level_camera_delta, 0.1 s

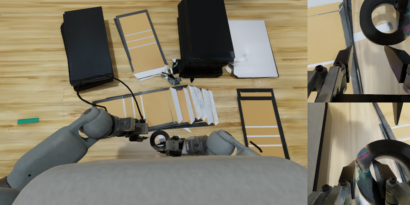R 49 810 30, -70 71 -1, -2 0 100, 26. L -5 778 97, 54 84 1, 2 0 -100, 45. Camera 946, 3 95 30, 100 -3 0

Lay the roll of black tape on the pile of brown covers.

R538502500500508499474 L474502499500502501501
